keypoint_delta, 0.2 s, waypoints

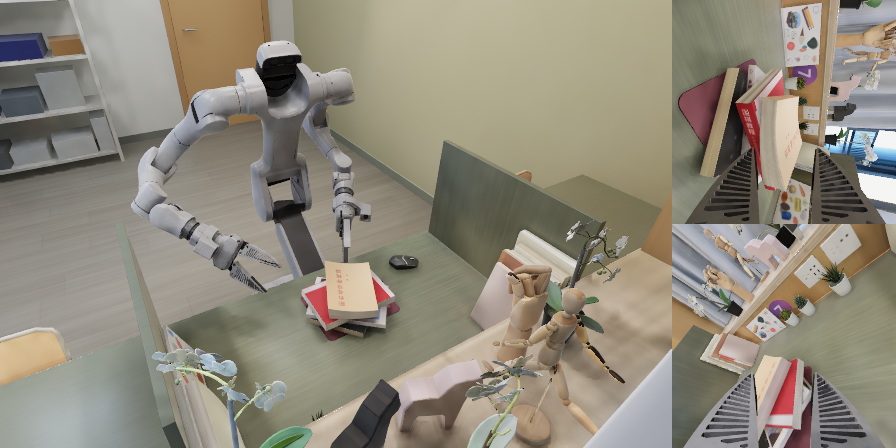R -185 756 843, 86 40 -31, -51 75 -43, 73. L 34 825 1043, 1 26 -96, 4 -96 -26, 75. Base. Camera 948, 0 56 83, 100 0 0

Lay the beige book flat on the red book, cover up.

R500500500502497502498503498 L501489520499496499499505502 B500500500
